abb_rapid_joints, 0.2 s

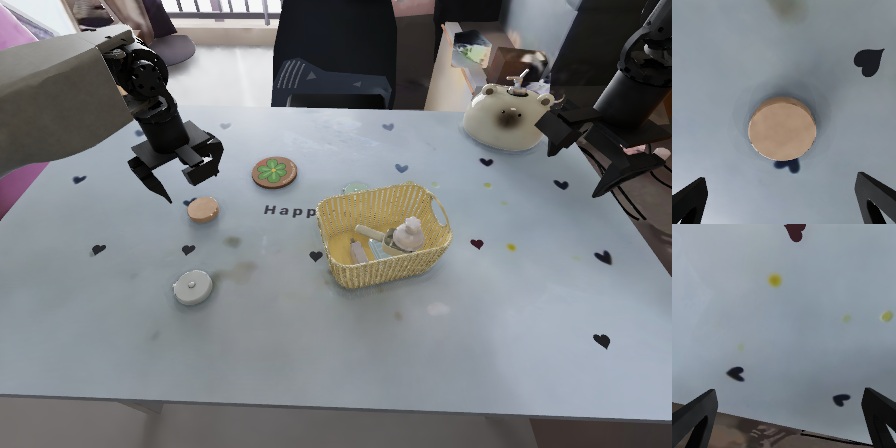R joints -88 -66 80 109 2 -26 99, 527 -294 162, 0 0 -100, 96 28 0, 89. L joints 88 63 -91 -99 -2 -10 87, 587 320 75, 1 0 -100, -70 71 -1, 89. Torso joints -555. Base. Head 0 51. Camera 159 62 492, 63 0 -78, 0 -100 0
T_ROB_R: MoveAbsJ [-88.4,-66.1,79.8,108.9,2.4,-26.2,99.3], vmax, fine, tool0;
T_ROB_R: g_MoveTo 89.1;
T_ROB_L: MoveAbsJ [88.5,63.0,-90.6,-98.5,-2.0,-9.8,87.4], vmax, fine, tool0;
T_ROB_L: g_MoveTo 89.1;
Set_torso [-555.0];
Set_base [0.0,0.0,0.0];
Set_head [0.0,51.2];

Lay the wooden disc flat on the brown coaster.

T_ROB_L: MoveAbsJ [87.6,63.0,-91.2,-98.7,-3.2,-9.5,85.5], vmax, fine, tool0;
T_ROB_L: g_MoveTo 89.9;
